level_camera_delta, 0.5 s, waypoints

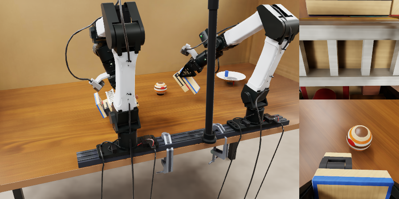R 156 376 1168, -69 64 35, 39 -9 92, 64. L -99 382 944, 34 94 6, -27 4 96, 63. Camera 517, 0 40 92, 100 1 0

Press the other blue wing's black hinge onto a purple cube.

R492504490503491500460 L502500498498499499459
